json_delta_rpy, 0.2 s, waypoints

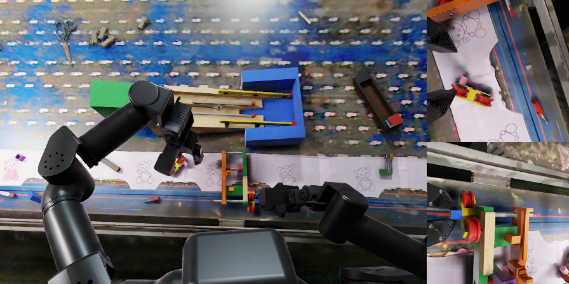R 216 -90 22, -1 52 -86, 100 0 0, 12. L 352 149 78, -20 2 -98, 33 94 -5, 54. Camera 153 -7 1102, 24 7 -97, 1 -100 -7

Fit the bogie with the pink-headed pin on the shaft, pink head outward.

{"right": {"position": {"x": 0.0, "y": 0.2, "z": 0.2}, "rotation": {"roll": -0.4, "pitch": 0.2, "yaw": 0.1}, "grip": 0.00}, "left": {"position": {"x": 8.1, "y": 13.3, "z": -8.0}, "rotation": {"roll": 3.4, "pitch": 2.3, "yaw": -15.7}}}
